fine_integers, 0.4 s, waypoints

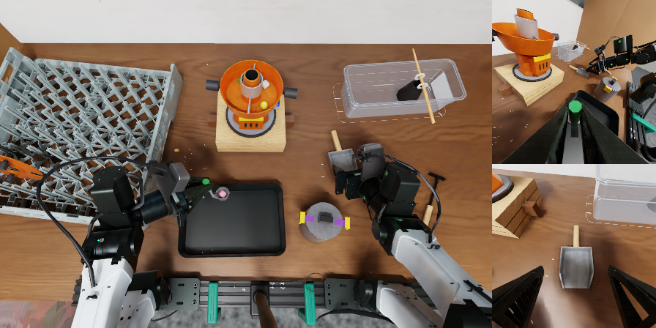R 313 -236 69, 77 16 -62, 20 -98 0, 89. L 228 124 184, 46 -84 -29, -82 -53 24, 14. Camera 64 35 789, 33 1 -94, 1 -100 0
31273,-23586,6872,-27364,-2770,-13268,8919,22832,12413,18434,18929,-8240,12114,1408

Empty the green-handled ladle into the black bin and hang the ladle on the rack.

31275,-23592,6885,-27356,-2745,-13266,8992,20898,12267,15134,18363,-8240,11857,0
